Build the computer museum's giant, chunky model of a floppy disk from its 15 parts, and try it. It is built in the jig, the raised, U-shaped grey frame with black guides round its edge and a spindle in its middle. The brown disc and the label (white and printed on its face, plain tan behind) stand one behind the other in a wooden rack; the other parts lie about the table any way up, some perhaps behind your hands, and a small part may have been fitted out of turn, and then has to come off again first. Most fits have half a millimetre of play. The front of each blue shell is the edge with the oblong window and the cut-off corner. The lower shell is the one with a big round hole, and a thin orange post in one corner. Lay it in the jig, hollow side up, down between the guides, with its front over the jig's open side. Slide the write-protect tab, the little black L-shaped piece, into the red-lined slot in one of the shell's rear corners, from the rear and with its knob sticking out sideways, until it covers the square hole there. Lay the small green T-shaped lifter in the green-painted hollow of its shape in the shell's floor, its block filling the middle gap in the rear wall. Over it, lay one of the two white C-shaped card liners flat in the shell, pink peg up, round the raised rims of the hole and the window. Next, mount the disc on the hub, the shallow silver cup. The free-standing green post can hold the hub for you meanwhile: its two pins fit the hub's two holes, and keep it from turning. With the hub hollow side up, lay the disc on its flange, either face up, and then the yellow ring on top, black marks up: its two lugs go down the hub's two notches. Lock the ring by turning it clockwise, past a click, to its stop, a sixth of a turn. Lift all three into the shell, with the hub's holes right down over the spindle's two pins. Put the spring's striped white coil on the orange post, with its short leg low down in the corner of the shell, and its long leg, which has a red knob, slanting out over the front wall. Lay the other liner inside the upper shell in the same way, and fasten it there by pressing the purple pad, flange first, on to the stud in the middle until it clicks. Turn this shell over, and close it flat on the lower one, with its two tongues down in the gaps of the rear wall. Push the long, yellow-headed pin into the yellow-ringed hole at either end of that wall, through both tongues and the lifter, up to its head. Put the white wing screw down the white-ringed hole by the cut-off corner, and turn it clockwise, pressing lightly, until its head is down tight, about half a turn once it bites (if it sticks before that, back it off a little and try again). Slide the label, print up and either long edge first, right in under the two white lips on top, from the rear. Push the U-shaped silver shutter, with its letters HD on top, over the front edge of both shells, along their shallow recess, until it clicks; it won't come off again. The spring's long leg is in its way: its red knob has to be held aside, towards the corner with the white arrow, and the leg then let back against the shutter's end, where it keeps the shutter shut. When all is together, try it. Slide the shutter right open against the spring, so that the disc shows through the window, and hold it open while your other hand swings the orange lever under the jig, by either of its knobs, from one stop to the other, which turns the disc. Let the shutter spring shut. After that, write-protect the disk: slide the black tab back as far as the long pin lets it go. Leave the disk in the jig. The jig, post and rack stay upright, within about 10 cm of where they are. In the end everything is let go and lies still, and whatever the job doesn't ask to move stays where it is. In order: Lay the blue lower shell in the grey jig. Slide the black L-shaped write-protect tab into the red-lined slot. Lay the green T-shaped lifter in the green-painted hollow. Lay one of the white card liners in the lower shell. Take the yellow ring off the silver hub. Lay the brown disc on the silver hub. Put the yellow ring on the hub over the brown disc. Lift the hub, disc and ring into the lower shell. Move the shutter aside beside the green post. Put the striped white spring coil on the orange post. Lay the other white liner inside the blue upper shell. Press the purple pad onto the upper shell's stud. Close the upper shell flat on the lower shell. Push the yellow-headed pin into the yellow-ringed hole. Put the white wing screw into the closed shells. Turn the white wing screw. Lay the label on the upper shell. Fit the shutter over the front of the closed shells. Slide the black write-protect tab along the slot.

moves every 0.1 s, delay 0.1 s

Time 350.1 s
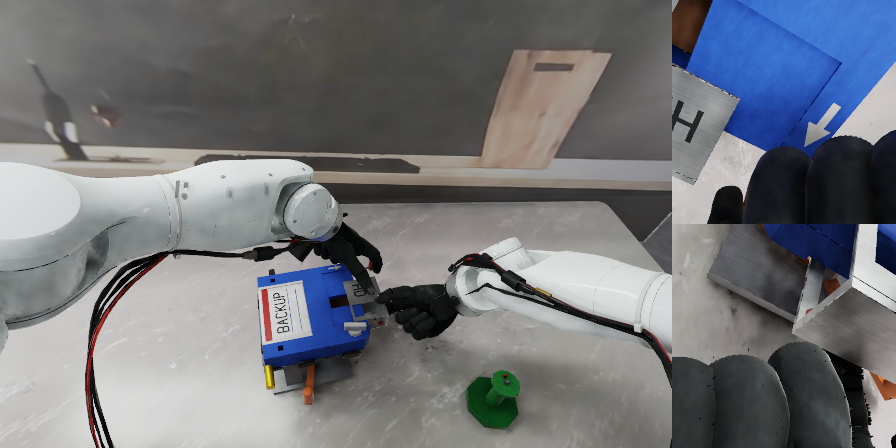C544 R517649347402497519503400502036e595568282 L505643358521579443521553582093e430556302

R493500497
R493500497
R493500498
R493500498
